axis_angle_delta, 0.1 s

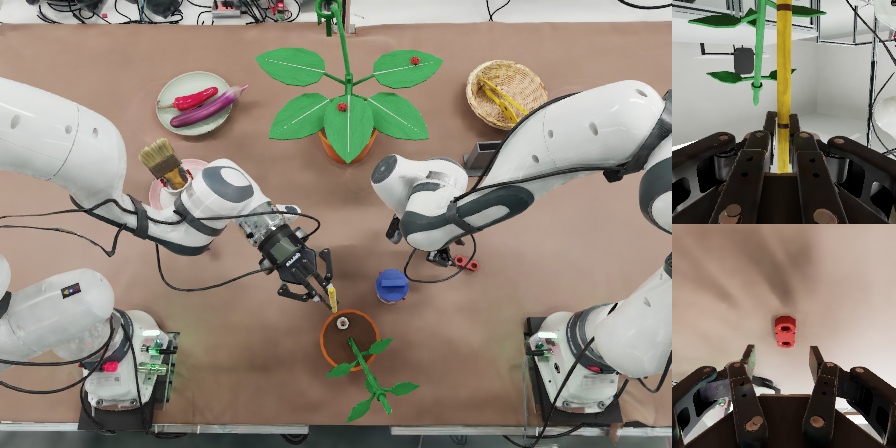R 208 -273 59, -25 -59 -76, 92 -38 -1, 53. L 52 36 263, -73 -67 -13, 67 -74 4, 9. Camera -84 17 1053, 35 1 -94, 0 -100 -1

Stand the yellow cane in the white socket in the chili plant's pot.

right position: 0.0 0.0 0.0; gripper: 5.3
left position: -1.3 -0.9 -0.4; rotation: 0.14 0.70 0.70 3.5; gripper: 0.0
